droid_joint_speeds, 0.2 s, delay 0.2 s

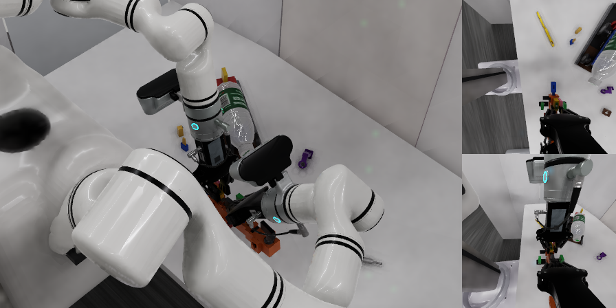R joints 18 95 -108 -89 -98 -70 112, 282 -71 115, 5 68 -73, 100 -6 1, 8. L joints -73 -105 132 78 110 79 18, 285 -32 120, -1 -20 -98, 100 -6 0, 11. Camera -194 -531 1012, 47 46 -75, 70 -71 0

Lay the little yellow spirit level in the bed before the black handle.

[0.00, 0.00, 0.00, 0.00, 0.00, 0.00, 0.00, 1.00, -0.02, -0.05, 0.01, -0.07, 0.02, -0.02, 0.01, 1.00]
